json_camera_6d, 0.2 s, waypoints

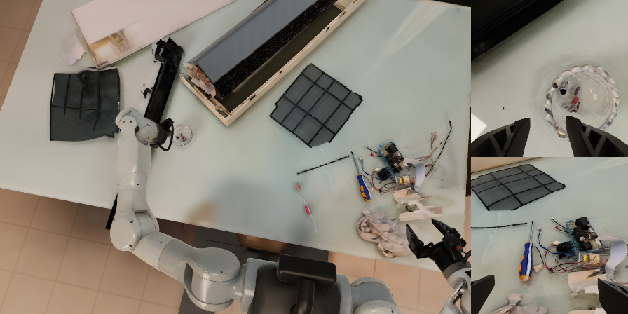R 577 216 1056, -18 -61 77, 97 -22 6, 80. L -257 -67 1276, 19 8 98, 72 -69 -8, 28. Camera 1306, 0 -25 -97
{"right": {"position": [0.577, 0.216, 1.056], "rotation": [-0.133, -0.762, -0.634, 0.974, -0.218, 0.058], "gripper": 0.080}, "left": {"position": [-0.257, -0.067, 1.276], "rotation": [-0.666, -0.722, 0.186, 0.721, -0.687, -0.084], "gripper": 0.028}}

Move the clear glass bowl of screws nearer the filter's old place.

{"right": {"position": [0.577, 0.216, 1.056], "rotation": [-0.133, -0.762, -0.634, 0.974, -0.218, 0.058], "gripper": 0.080}, "left": {"position": [-0.252, -0.065, 1.299], "rotation": [-0.668, -0.721, 0.185, 0.719, -0.689, -0.089], "gripper": 0.029}}
